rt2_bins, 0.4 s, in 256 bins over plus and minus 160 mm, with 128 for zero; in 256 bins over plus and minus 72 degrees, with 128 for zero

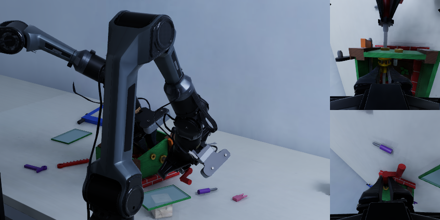R 343 -190 63, 44 43 -79, -90 15 -42, 15. L 363 -65 63, 33 -21 -92, -92 14 -36, 18. Camera -577 -894 577, 73 61 -31, 64 -77 0

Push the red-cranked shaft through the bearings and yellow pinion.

0 129 130 128 127 125 128 255 128 128 128 130 136 129 255
